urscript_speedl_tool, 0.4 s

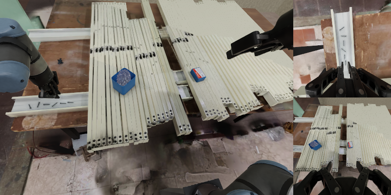R 289 239 310, -8 89 45, 98 -2 22, 87. L -345 560 343, 0 100 0, -5 0 100, 19. Camera 657, 9 84 53, 99 -10 0

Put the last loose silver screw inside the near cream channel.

speedl(in_tool([0.000, 0.000, 0.000, 0.00, 0.00, 0.00]), a=5) # right
rq_move(1) # right
speedl(in_tool([0.000, 0.000, -0.015, 0.00, 0.00, 0.00]), a=5) # left
rq_move(199) # left
